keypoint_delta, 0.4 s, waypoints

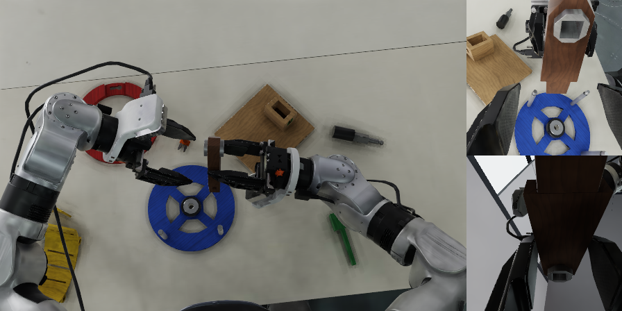R -22 760 198, -97 -24 10, -4 -24 -97, 35. L -63 764 201, 86 48 -15, -3 -25 -97, 63. Camera 919, 0 97 26, 100 0 0

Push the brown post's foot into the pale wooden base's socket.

R500498500498489465501507534 L535514490499507506498503498
